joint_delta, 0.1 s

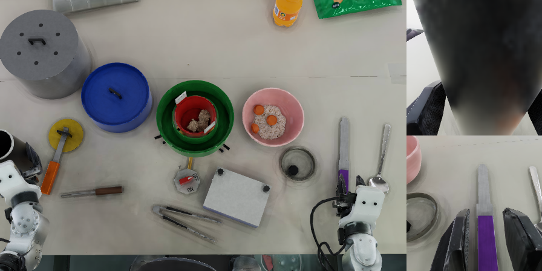R joints 12 -43 -11 -11 48 14 4, 290 -299 56, 93 0 -36, 0 -100 1, 29. L joints 9 76 -30 3 -81 -38 32, 274 398 64, 83 50 -24, 51 -86 0, 62. Camera 93 -16 923, 29 3 -96, 10 -99 0

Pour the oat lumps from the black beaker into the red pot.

R500500500500500500500499 L486477489526508499488459
